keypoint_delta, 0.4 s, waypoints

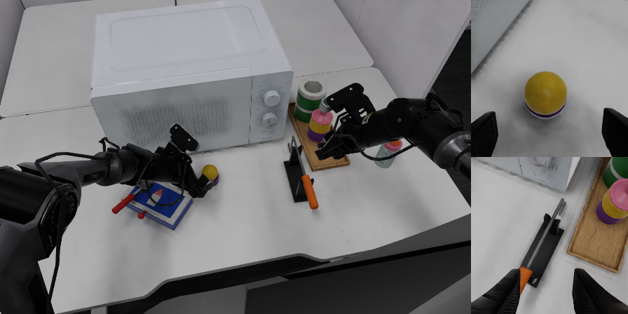R 201 594 478, -30 84 45, 84 0 55, 40. L -89 727 488, 48 77 41, 67 -2 -74, 79. Camera 796, 0 80 59, 100 0 0

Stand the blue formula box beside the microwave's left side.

R500500500496500498503500503 L503479470496502551405524484
